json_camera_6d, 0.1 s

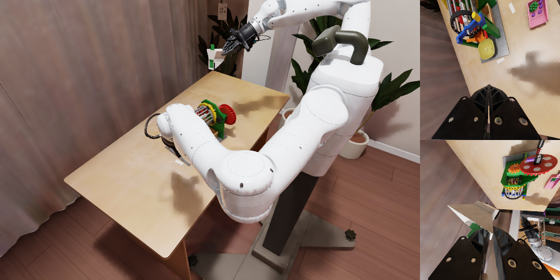R 57 -385 1058, -79 58 19, 45 77 -45, 3. L -158 15 923, -25 26 93, 42 90 -14, 0. Camera 856, 0 -72 -69
{"right": {"position": [0.057, -0.385, 1.058], "rotation": [0.407, 0.276, 0.871, 0.451, 0.768, -0.454], "gripper": 0.003}, "left": {"position": [-0.158, 0.015, 0.923], "rotation": [0.871, -0.360, 0.333, 0.422, 0.896, -0.136], "gripper": 0.000}}

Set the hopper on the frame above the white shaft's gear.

{"right": {"position": [0.061, -0.360, 1.067], "rotation": [0.380, 0.216, 0.899, 0.490, 0.777, -0.394], "gripper": 0.000}, "left": {"position": [-0.158, 0.015, 0.923], "rotation": [0.871, -0.360, 0.333, 0.422, 0.896, -0.136], "gripper": 0.000}}
